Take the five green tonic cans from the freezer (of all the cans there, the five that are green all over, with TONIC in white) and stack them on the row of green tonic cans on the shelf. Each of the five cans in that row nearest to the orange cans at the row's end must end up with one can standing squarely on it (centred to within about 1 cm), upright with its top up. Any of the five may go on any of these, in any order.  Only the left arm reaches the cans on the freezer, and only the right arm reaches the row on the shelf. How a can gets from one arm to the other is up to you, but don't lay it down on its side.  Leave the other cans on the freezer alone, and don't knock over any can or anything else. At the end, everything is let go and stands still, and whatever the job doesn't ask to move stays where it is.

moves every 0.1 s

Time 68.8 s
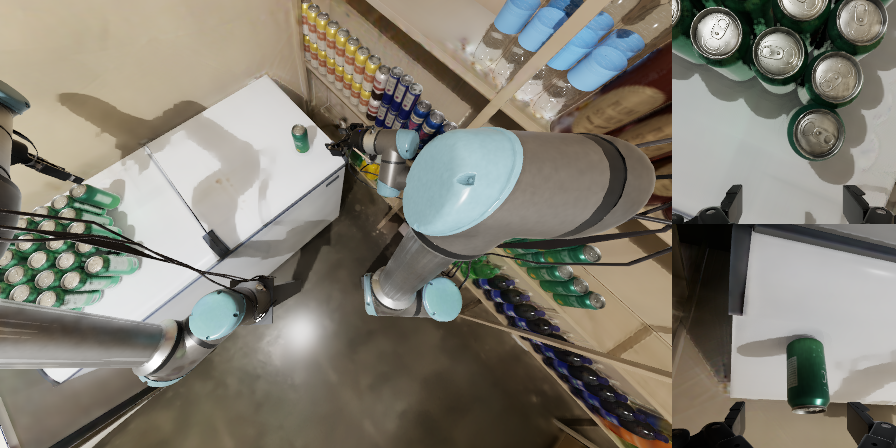C575 R495657376431553549442500418082 L282652327500600500410500544079

R427514525 L460526486
R445510519 L471521490
R465506513 L482514494
R479503508 L489508496
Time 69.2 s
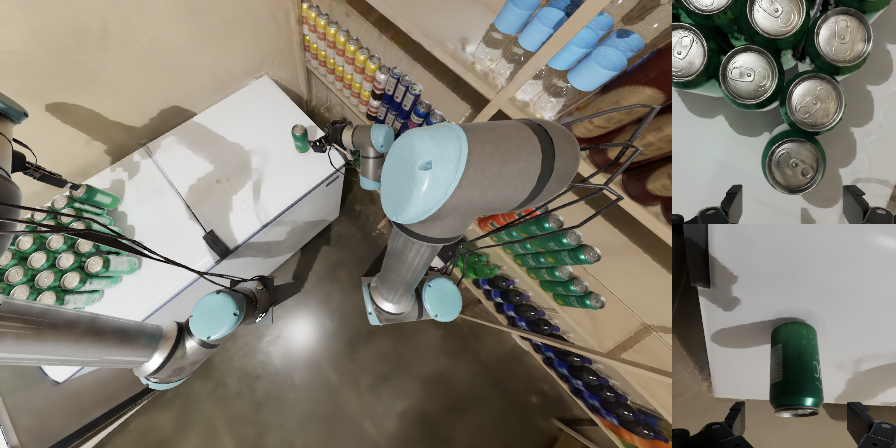C575 R480660381430553547444500417082 L275658324500600500410500544079

R490501505 L494505498
R495500503 L496502499
R498499502 L498501500
R500499502 L498501500
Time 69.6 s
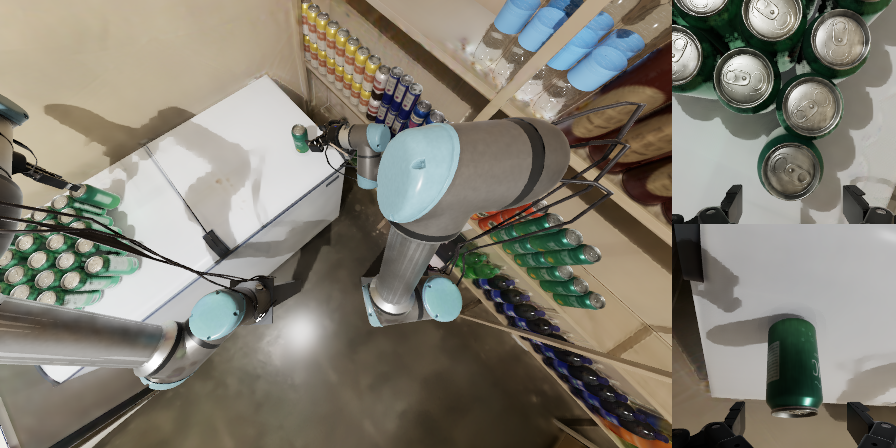C575 R478661382430553547444500417082 L274658324500600500410500544079

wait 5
R495503502 L499503497
R490506505 L498506494
R478514512 L497516492
R467521517 L497526490
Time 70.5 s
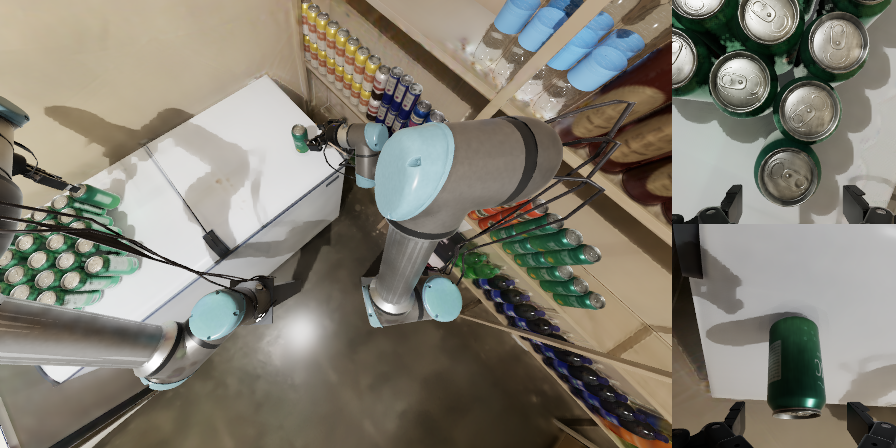C575 R476662383430553547444500417082 L273660323500600500410500544079

R462526521 L498534492
R459528523 L499538494
R464525521 L500535496
R468522518 L501530497
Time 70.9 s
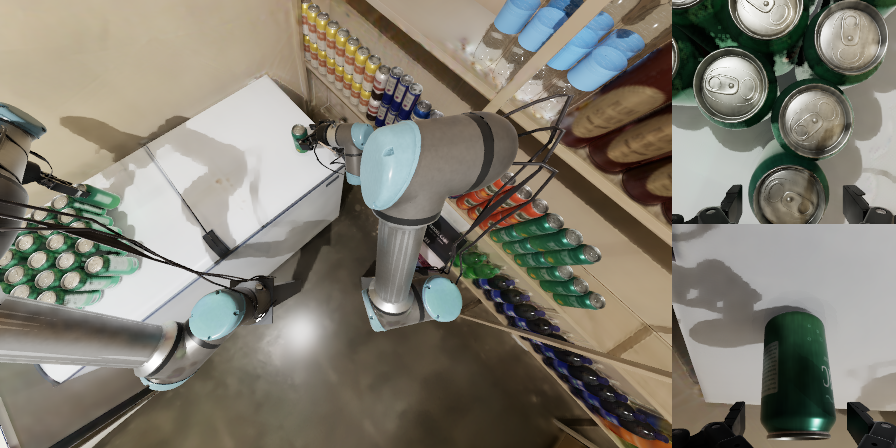C575 R467668389430554547444500417082 L272668321500600500410500544079

R478516513 L501521498
R485510508 L501514499
R492506504 L501508499
R495503501 L501505499
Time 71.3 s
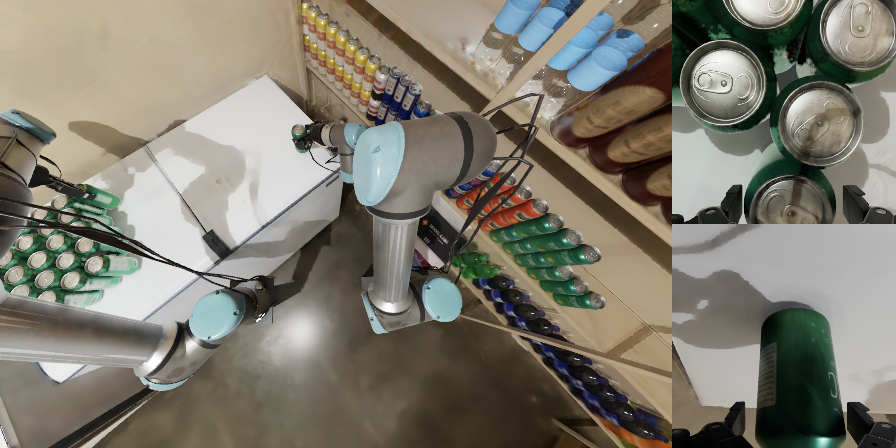C575 R463671391430553547444500417082 L272672321500600500410500544079

R497501500 L501503499
R498500500 L501502499
R499500499
hold
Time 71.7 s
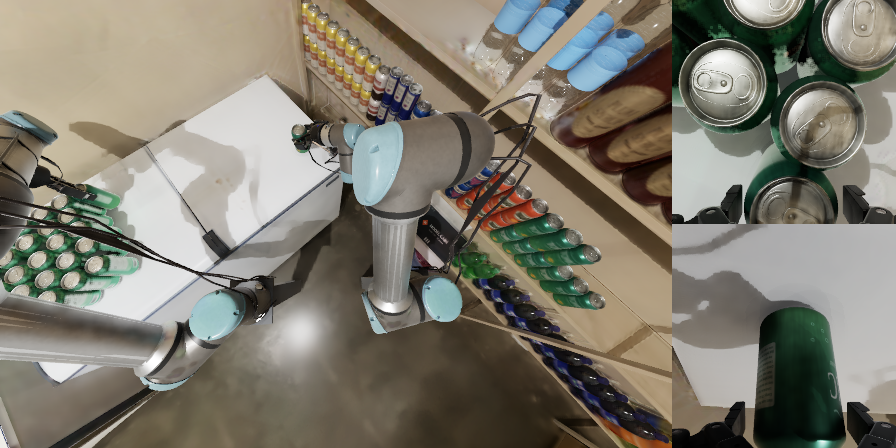C575 R463671391430553547444500417082 L272672321500600500410500544079

hold
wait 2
R500500500500500500460 L500499500500500500460
R500500500500500500460 L500499500500500500460
R500499500500500500460 L500499500500500500460
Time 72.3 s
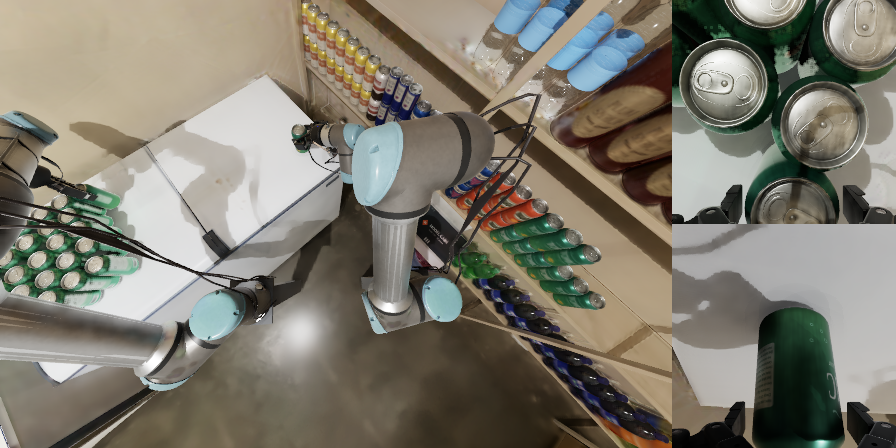C575 R463671391430553547444500417076 L272672321500600500410500544074

hold
R500499500500500500460 L500499500500500500460
R500499500500500500460 L500499500500500500460
R500493500500500500460 L500495500500500500460
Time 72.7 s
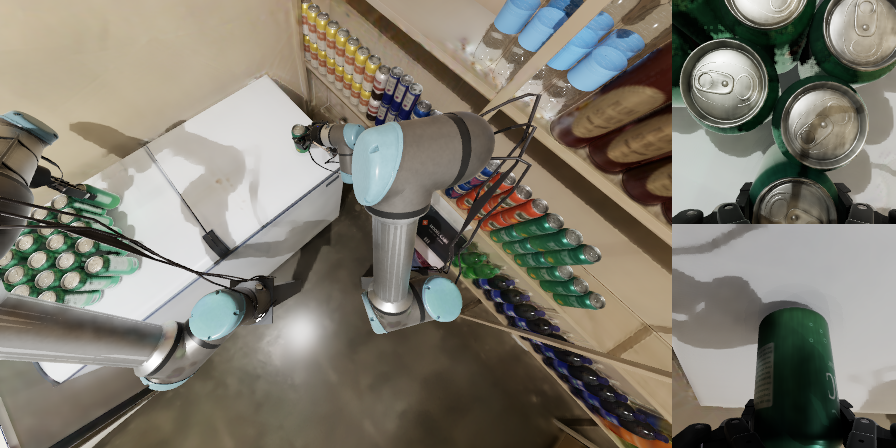C575 R463671391430553547444500417063 L272672321500600500410500544063

R500487500500500500460 L500491500500500500460
R501470500 L500479501
R502455500 L499467501
R515449495 L500456502
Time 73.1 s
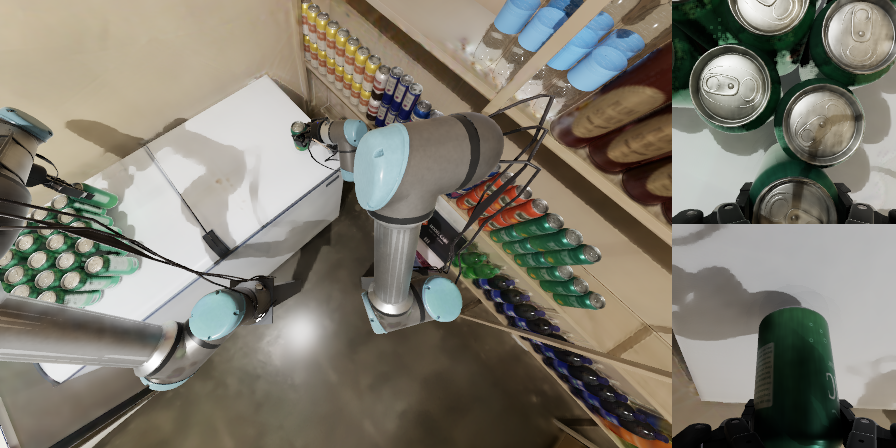C575 R463666391430554547444500417063 L273669321500600499410501544063

R527448490 L500448502
R552457480501502500490 L508445504
R572467472 L515443507
R590475465501503500490 L532452513
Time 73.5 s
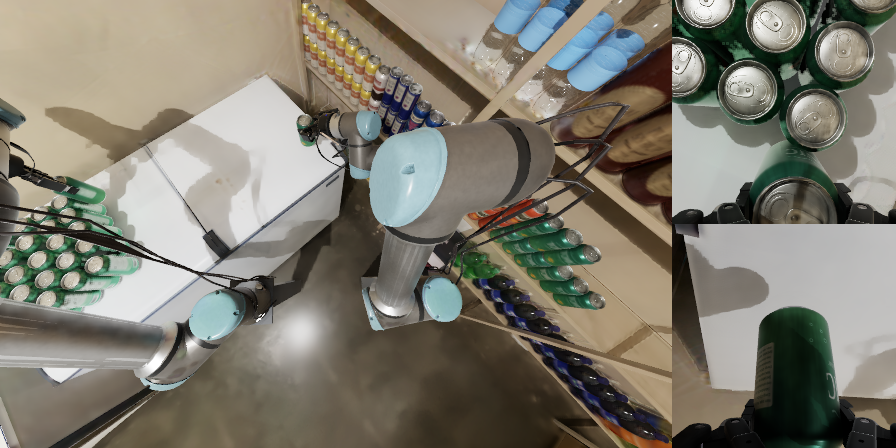C575 R473655387430554548444500417063 L274657321500600499410501544063

R602480460500504500490 L546461518
R608483457500504501490 L563474524
R611484456500504501490 L576486528
R612485455500504501490 L584493531
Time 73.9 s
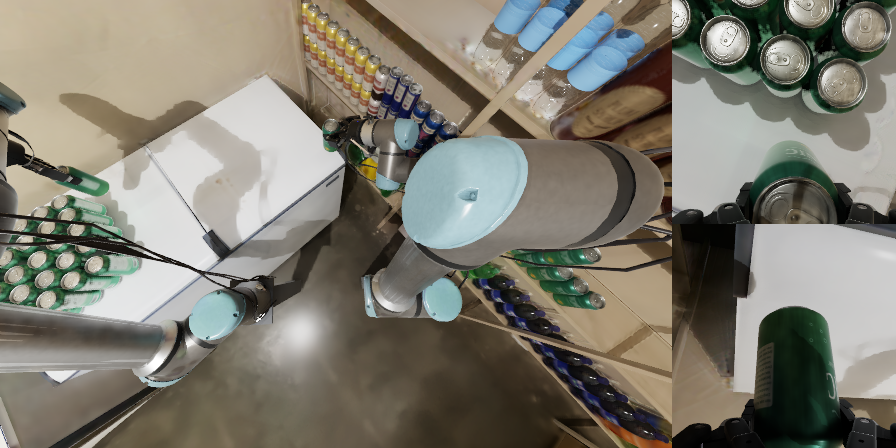C575 R499651377432554550441500419063 L287650326500600499410501544063

R612485455501504500490 L588497533
R612485454501504500490 L591500533
R612486453501504500490 L592501533
R610486451501504500490 L593501533
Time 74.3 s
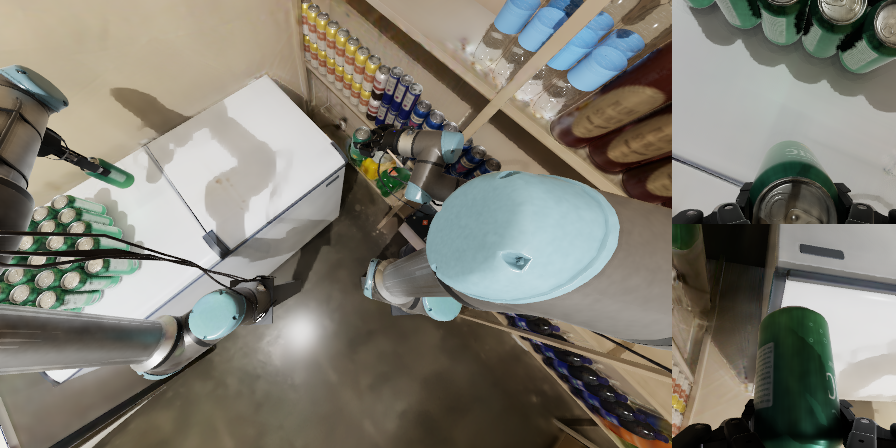C575 R526647367434554552438500421063 L309650334500600499410501544063

R608487449501504501490 L593501534
R604489446501505501490 L593501534
R601490445501505501490 L594501534
R598491441501505501490 L594501534
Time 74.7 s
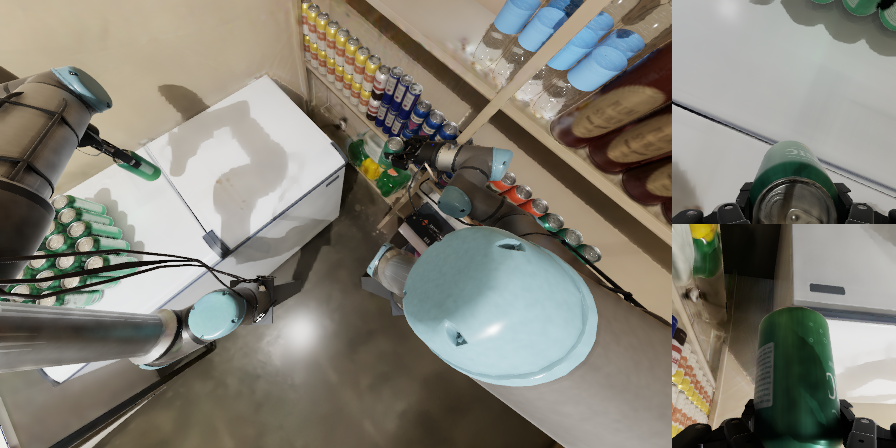C575 R552645354435554554436500423063 L331650342500600499410500544063

R597492438501505501490 L594501533
R596492433501505501490 L594501533
R596492428501505500490 L593502533
R594493424501505500490 L593502534
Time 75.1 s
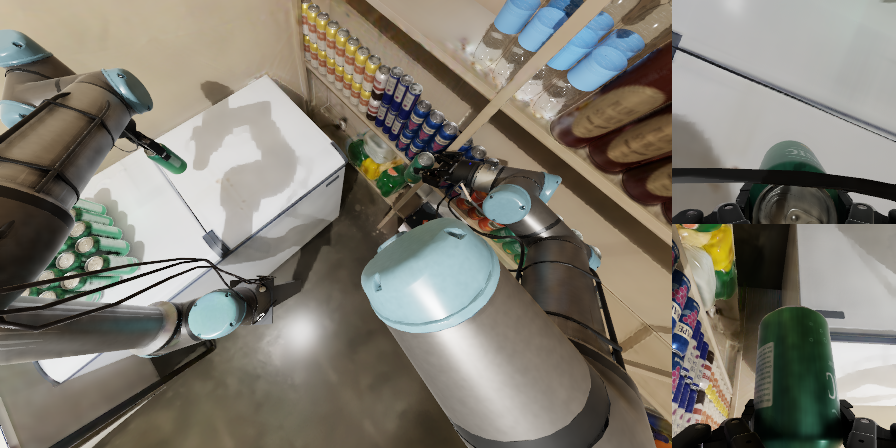C575 R576644339438554557432500426063 L353651350500600499410500544063

R592494421501505500490 L594502534
R589496417501505501490 L594501534
R587498414501505501490 L594501534
R585500412501505501490 L594501533
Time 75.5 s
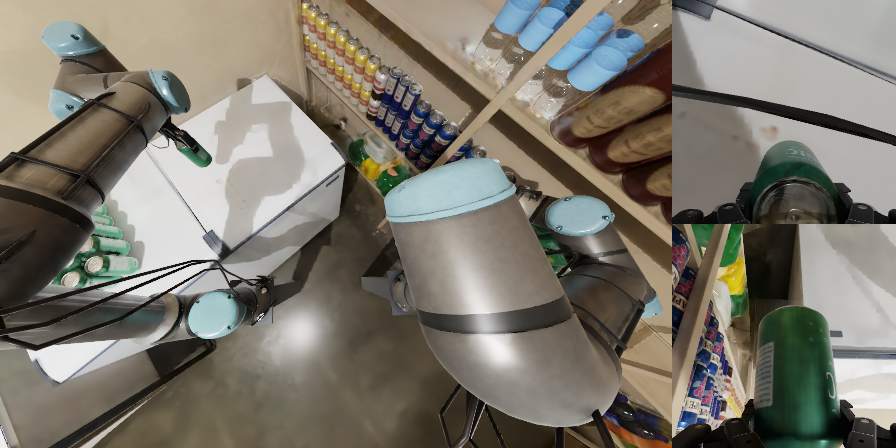C575 R598643319440554560429500429063 L376651358500600499410500544063

R583501410501505501490 L594501533
R582502409501505500490 L594502533
R582502408501505500490 L594502534
R582503407501505500490 L594502535
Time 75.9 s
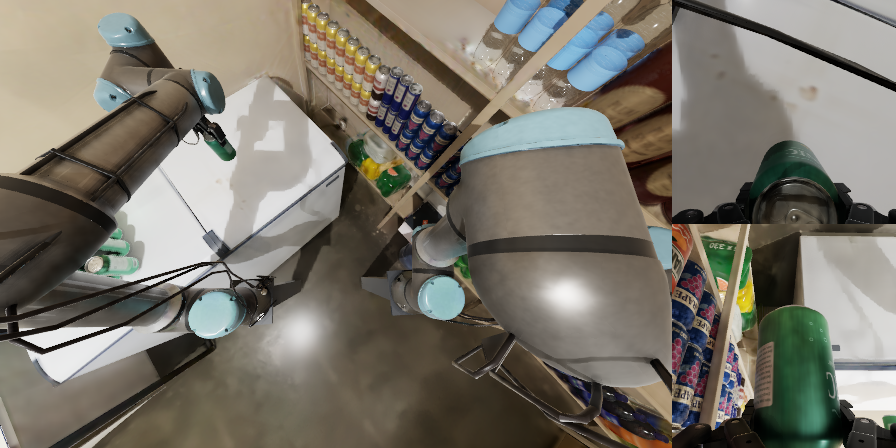C575 R618644298443553562426500432063 L398652366500600499410500544063

R583503407500506500490 L594502535
R583504407500506500490 L595502534
R583505407500506500490 L595502534
R585506409500508500490 L595502534
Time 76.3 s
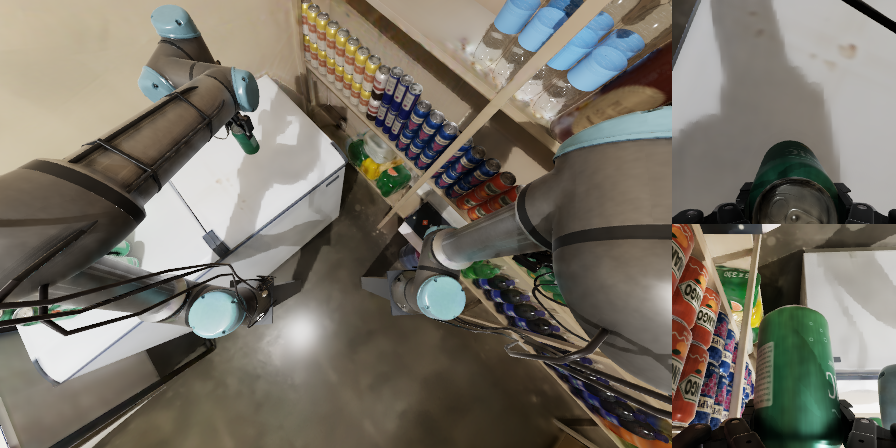C575 R638645276446553565423500436063 L420652374500600499410500544063

R587506411500511500490 L595502534
R591507415500516500490 L594503534
R595508419500521500490 L594505534
R599510426500528500490 L589514532
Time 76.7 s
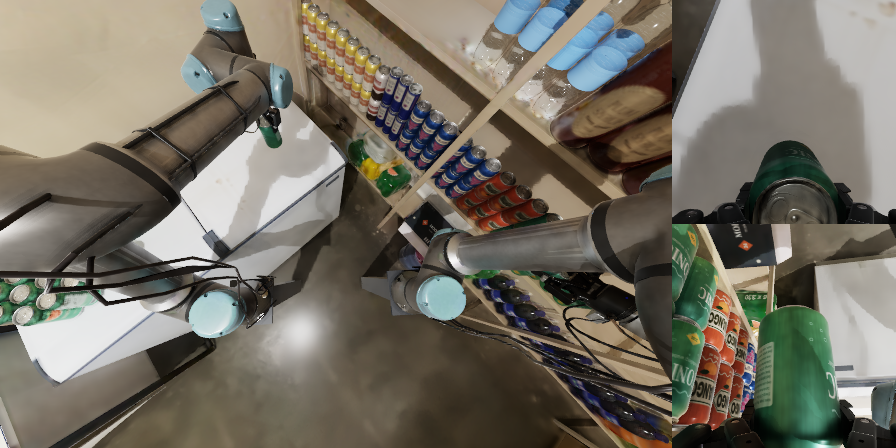C575 R660646256454553571416500446063 L442653382500600499410500544063

R604511432500534500490 L585522530
R599511442500537500490 L571530524
R593511451500538500490 L558534520
R575509463500532500490 L542531515
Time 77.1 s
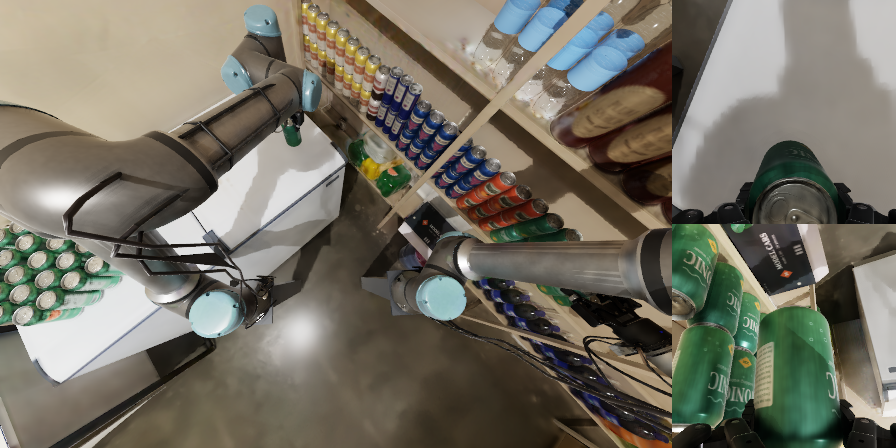C575 R683649242476553581404500472063 L460659388499600499410500544063

R558507472500525500490 L529527510
R538504482501517500490 L518518507
R523502489501510500490 L511511504
R513501494500505500490 L506506503
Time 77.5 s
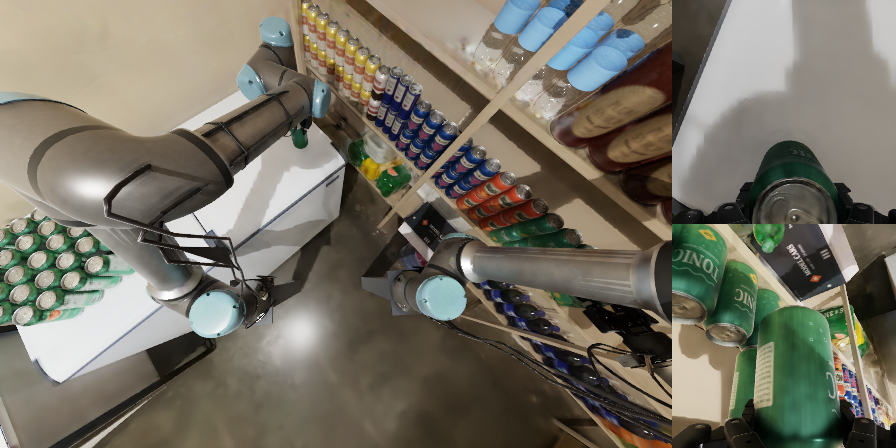C575 R694650237490553584401500488063 L465664390499600499410500544063

R507501496 L504503502
R504501497 L503501501
R502501498 L503500501
R502500499 L502500501
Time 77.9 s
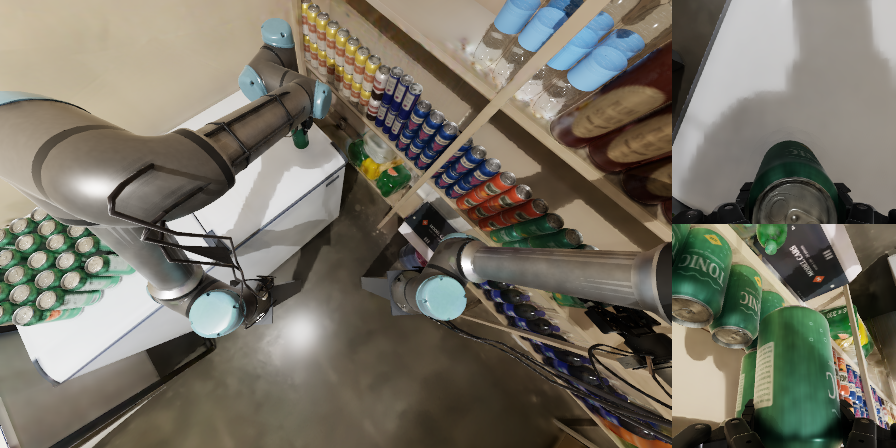C575 R695650237491553584401500490063 L465665390500600499410500544063

hold
hold
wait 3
R503500505 L500502500
R508500509 L500504500
